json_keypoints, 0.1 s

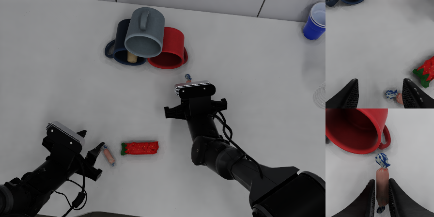R 441 -33 49, 80 24 -55, 28 -96 -1, 13. L 279 181 68, 69 -33 -64, -43 -90 -1, 45. Camera 105 -9 874, 32 4 -95, 13 -99 0
{"right": {"points": [344.9, -61.2, 115.2, 436.3, -16.7, 49.3, 445.6, -48.5, 49.1]}, "left": {"points": [195.6, 220.0, 145.2, 264.8, 151.6, 67.8, 293.0, 210.3, 68.6]}}

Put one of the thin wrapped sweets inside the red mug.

{"right": {"points": [348.6, -29.7, 102.1, 449.6, 5.8, 46.9, 454.5, -13.6, 47.0]}, "left": {"points": [195.5, 220.0, 145.3, 264.8, 151.5, 68.0, 293.2, 210.5, 68.9]}}
